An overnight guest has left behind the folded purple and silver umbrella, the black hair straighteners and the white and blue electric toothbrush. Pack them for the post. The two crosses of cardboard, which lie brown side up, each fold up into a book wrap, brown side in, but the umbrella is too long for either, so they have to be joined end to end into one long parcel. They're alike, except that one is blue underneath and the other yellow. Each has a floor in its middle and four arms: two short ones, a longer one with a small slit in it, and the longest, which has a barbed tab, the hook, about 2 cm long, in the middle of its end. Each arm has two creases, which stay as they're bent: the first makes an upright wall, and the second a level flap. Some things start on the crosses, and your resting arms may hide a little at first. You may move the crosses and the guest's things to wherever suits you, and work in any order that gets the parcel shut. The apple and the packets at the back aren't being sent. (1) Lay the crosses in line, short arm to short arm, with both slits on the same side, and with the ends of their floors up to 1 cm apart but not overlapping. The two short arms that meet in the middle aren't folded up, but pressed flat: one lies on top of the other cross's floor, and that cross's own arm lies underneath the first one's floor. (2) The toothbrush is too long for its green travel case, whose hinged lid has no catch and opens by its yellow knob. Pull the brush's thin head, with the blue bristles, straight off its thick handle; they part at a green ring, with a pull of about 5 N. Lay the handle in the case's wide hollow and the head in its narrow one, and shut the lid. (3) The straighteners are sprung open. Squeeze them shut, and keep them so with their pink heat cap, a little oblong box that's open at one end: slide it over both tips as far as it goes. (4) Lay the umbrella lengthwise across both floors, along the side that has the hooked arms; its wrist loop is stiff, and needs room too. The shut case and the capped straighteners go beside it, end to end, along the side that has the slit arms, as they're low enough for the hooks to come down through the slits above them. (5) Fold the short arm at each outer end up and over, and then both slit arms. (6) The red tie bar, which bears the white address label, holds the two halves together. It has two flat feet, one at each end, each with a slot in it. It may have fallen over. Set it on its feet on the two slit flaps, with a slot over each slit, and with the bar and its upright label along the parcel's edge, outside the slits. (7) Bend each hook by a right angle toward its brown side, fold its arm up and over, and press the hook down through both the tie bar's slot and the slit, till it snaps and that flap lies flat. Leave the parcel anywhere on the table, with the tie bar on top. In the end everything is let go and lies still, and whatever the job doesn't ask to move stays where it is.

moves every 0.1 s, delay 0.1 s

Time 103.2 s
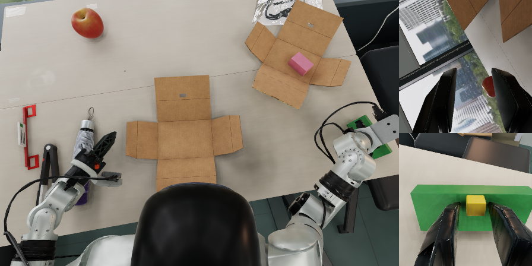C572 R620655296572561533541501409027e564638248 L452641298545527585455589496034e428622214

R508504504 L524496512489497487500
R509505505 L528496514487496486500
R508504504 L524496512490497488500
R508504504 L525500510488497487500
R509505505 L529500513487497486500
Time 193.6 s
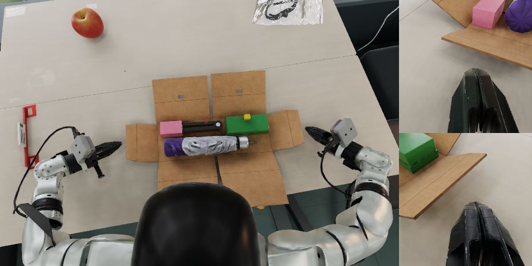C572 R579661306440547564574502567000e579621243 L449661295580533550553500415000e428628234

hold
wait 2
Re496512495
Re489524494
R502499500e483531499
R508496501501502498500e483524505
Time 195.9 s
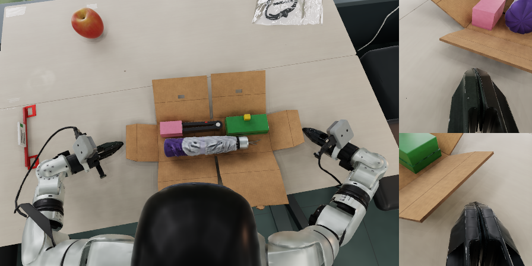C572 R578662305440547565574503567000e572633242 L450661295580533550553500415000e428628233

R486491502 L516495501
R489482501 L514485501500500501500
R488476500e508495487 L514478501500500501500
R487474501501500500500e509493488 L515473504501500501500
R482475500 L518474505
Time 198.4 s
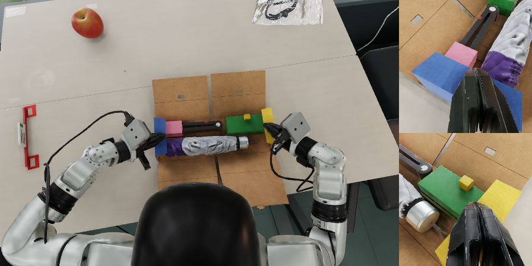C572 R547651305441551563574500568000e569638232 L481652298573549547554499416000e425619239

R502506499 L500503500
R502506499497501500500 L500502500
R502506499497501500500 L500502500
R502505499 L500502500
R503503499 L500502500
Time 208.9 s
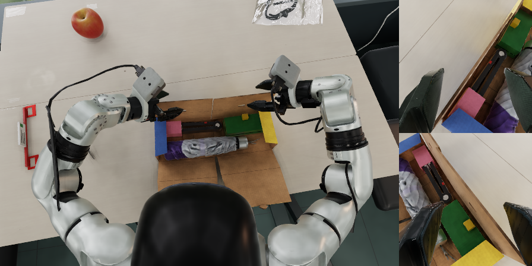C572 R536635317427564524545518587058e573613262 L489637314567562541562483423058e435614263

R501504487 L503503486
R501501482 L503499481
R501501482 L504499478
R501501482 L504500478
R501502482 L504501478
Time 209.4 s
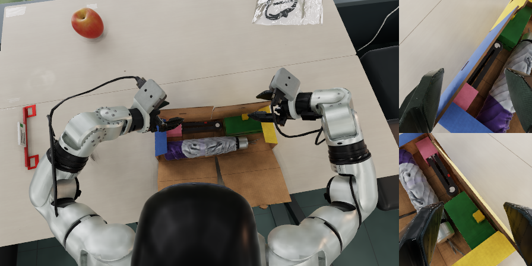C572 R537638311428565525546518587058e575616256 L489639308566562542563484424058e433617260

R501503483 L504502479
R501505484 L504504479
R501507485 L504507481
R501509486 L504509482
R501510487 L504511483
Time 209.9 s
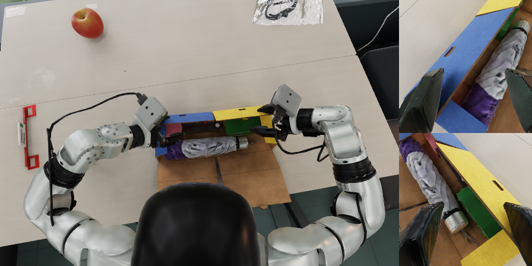C572 R538641303428564524545518587058e578618249 L490642300566562542563484424058e430619254

R502512487 L504512483
R502513490 L503513486e499512488
R502513492 L502513489e500511489
R501510495 L501511492
R501510496 L501510494
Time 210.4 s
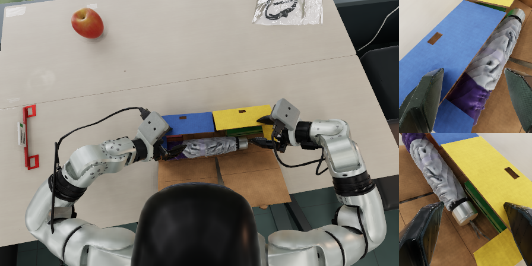C572 R538646299427564525545518588058e579621243 L491647294567561542562484424058e429623249

R501510497 L501510495
R502511497 L501511494
R502512498 L501512494
R502511498 L501511494
R502511498 L501511494
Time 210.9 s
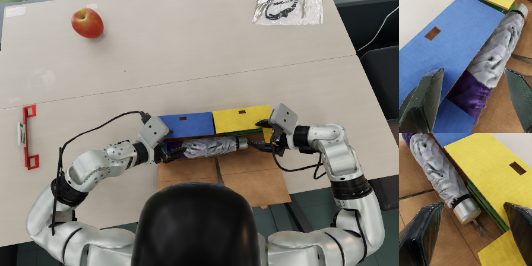C572 R538648297426563525544517588058e579622242 L491649294567560543562484423058e429624247

R502511499 L501511495
R502509499 L501510495
R502507499 L501508495
R503506499 L501507495
R503506499 L501507494497501501500
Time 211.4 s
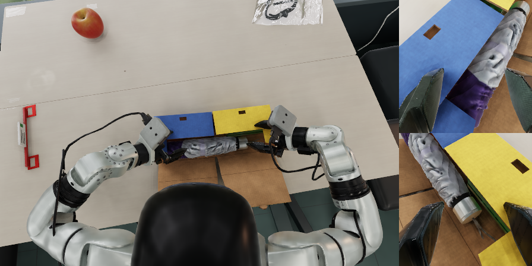C572 R537650297426563525544517588058e579623241 L491651294568560543562485423058e429625246

R503506499 L500507494497501501500
R502505499 L500507494497501501500
R502503499 L500506495497501501500
R501503499 L500506495497501501500
R501503499 L500506495497501501500
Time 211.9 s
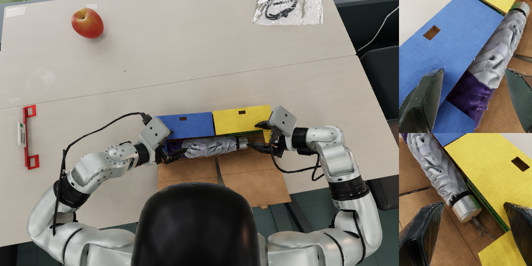C572 R538650297427563525544517588058e579623241 L491651294568560543562485423058e429625246

R501502499 L500506495
R501502499 L500506495497501501500
R501502499 L500506495
R501502499 L500506495497501501500
L500506495
L500506495
L500506495497501501500
L500506495497501501500
L500506495
L500506495
R501493499 L499498494497501501500
R503485499 L498489493497501501500
R503477498 L497481493
R501471499 L498475497
R510471498505498504500 L486479505503496498500
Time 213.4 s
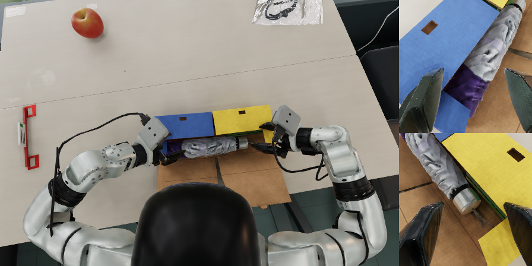C572 R540649296429566524548520586058e580621240 L490648292566563540562484423058e428623246

R522476496506498505500 L473487512504491498500
R530478496508498507500 L465489518506488499500
R520480500508498505500 L474488519507491499500
R521481499509498505500 L473488519507491499500
R526482495509498505500 L469489520506490499500
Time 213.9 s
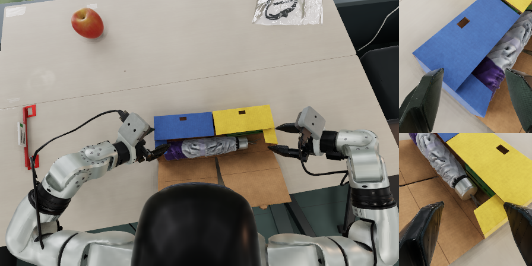C572 R550643293425561526547521586058e582618235 L479645295562561549570484431058e425619241

R533482492510499506500 L461489522507487500500
R523483497509498504500 L473489518506491500500
R520486492511498504460e503490488 L471489517507491501500
R521490485511499506460e503491483 L467490517506489501500
R524487481514499509460 L459490519507487501500
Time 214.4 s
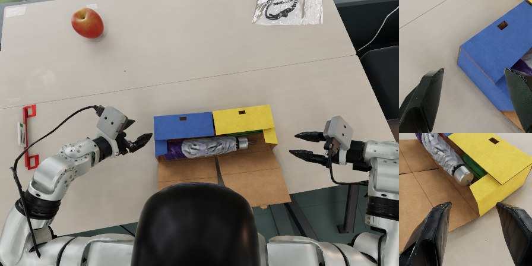C572 R561642287422555529546520586034e582617230 L466644301554559560580486442058e424618236

R515484492513499507476 L471490515506491501500
R508492487513499506492 L470491514506490501474
R502500478513499506500e496502478 L466492513506489501474
R501504472514499507500e494503473 L458493514506486501486
R500497485513499504500 L469492511506490501500
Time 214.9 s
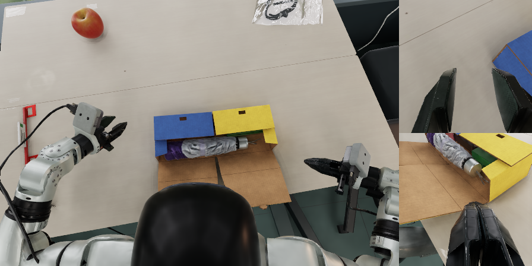C572 R567644277417543536546516587000e581618220 L451644307542557570589489456034e424618233

R497501487512499503500 L469493509505490501500
R496508481510499502500 L464494508505488501500
R495514475510500502500e492504482 L457495509505486501500
R497508484508499500500e497497490 L469494507505490501500
R495509485508499500500 L468495505505490502500
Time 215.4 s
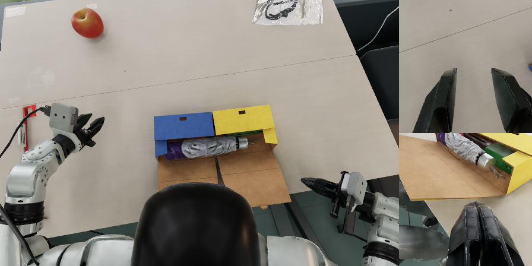C572 R565650267415535540546510588000e578621212 L437644309529555579595491472033e424618230

R493514483508500500500 L464497503504488502500
R492520478507500500500 L456497502505485502500
R495514484505499499500e497501496 L469495502504490502500
R498505493504498499500e504493501 L469496500504490502500
R500497500504499500500 L465498498503488502500
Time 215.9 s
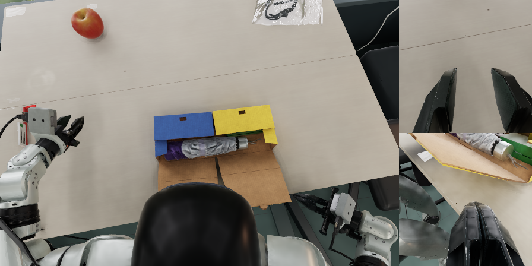C572 R563657259415533542546505589000e575623208 L422646310514553583599492488033e424620229

R500496502504501500500 L457499497504486503500
R501495503503501500500 L469498498503490503500
R501495503503500500500 L469499496503490503500
R501496503e506491505 L466500494503488502500
R500498501e507490505 L458502491503486503500
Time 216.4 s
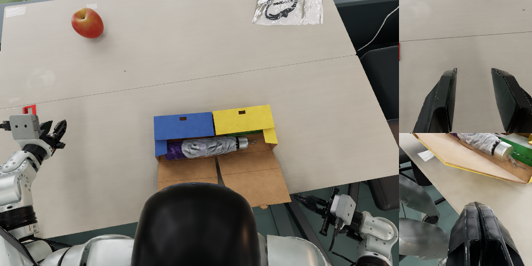C572 R563656260415532542545504589000e576621209 L409649307499553585600494505033e425621228

L469499494503490503500
L470500493502490503500
L466501491502488503500
L462503489502487503500
L470500492502490503500
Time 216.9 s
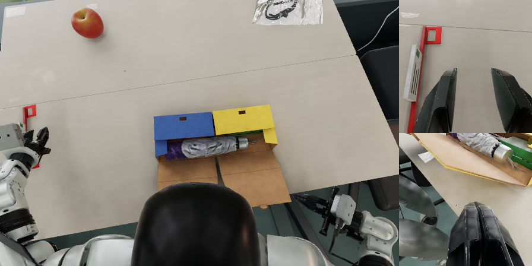C572 R563656260415531542545503589000e577619210 L394653303483553583597495523033e425622227

Re505492505 L475499494502492503500
Re505491505 L478499495502493502500
L479500495502493502500
L483500495501495502500
L486499497501496502500
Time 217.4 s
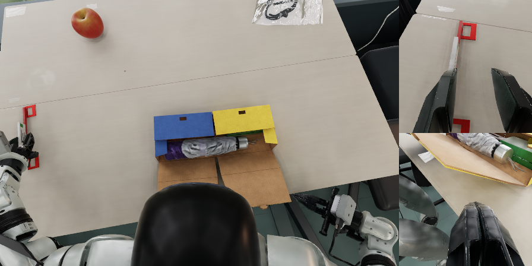C572 R563656260415531542545503589000e579617211 L384655300472551581593496535033e425623229

L489498498501497502500
L490496499501497503500
L491497499501498503500
Re504494505 L491497499501498502500
Re504493505 L490497499501498502500
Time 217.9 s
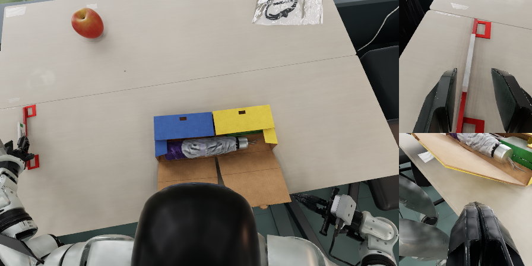C572 R563656260415531542545503589000e579617212 L380657298467551579591497540033e426623230

L493496500
L496495501
L498494502
L498493503
L499494502
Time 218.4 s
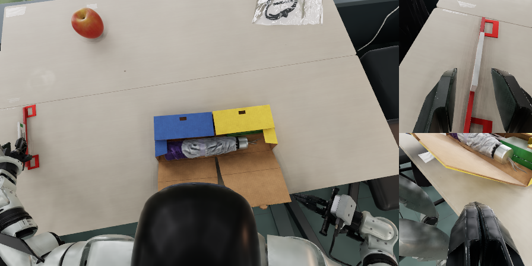C572 R562656260415531542545503589000e580616213 L378657297465551579591497542033e426624231

L499494502
L499494502
L499495502
L499496501
L500498501
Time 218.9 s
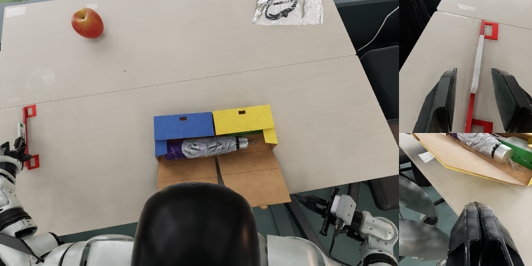C572 R562656260415531542545503589000e580616213 L378656298465550579591498542033e426623231

hold
hold
hold
hold
L499506502
L499511504500499500500
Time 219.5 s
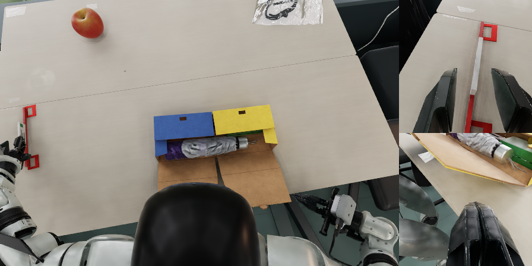C572 R562656260415531542545503589000e580616213 L378656298465550579591498541033e426623231

L499515504
L500518500
L500515500
L500514500
L501512500
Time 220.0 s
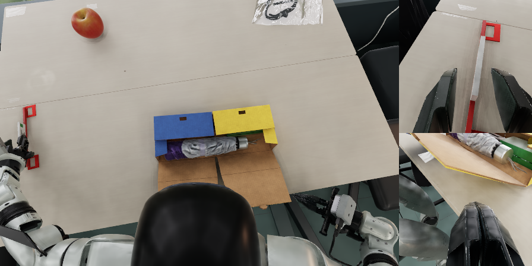C572 R563656260415531542545503589000e580616213 L377659300464549579591498542033e426625234

L501513500
L501513500
L501511500
L502508499
L503506499
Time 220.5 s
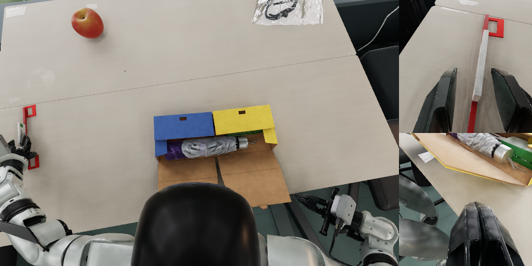C572 R563656260415531542545503589000e580616213 L376662300464549579590498543033e427626237

L503505500499500499468
L503505500499500499468
L503505500499500499483
L502504500
L502504500
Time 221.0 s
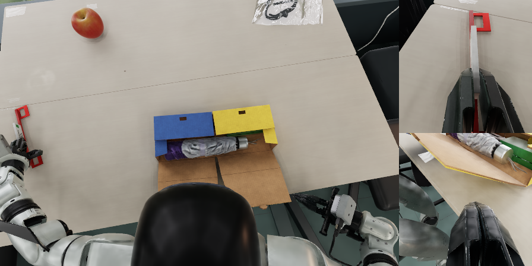C572 R563656260415531542545503589000e580616213 L377663300464549579590498543005e427626236

L502504499
L501504499
L501503499
L501503499
L501503499
